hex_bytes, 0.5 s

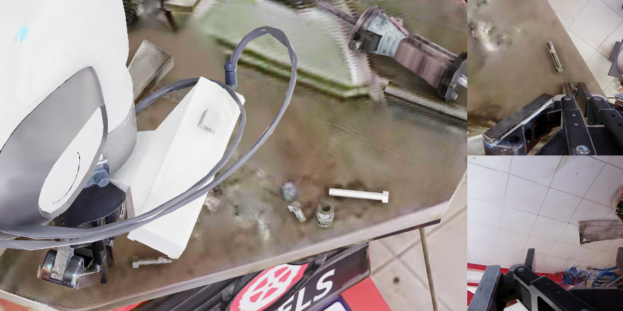R 596 909 27, 25 87 42, -85 -1 52, 88. L -106 795 467, 1 100 0, -29 0 -96, 12. Camera 810, 0 81 59, 100 -1 0

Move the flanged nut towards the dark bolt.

8008008008008008000147FD7E77FD812806802A9C
